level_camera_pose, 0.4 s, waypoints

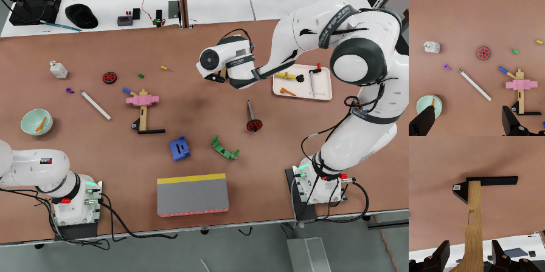R 82 860 803, 20 71 68, -96 0 28, 62. L -568 561 746, -1 100 6, 100 1 3, 89. Camera 1050, -1 91 42, 100 1 0
R521715451520571568404500528062 L358640436499600506600501503089

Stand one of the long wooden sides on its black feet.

R522722460519571568404500527062
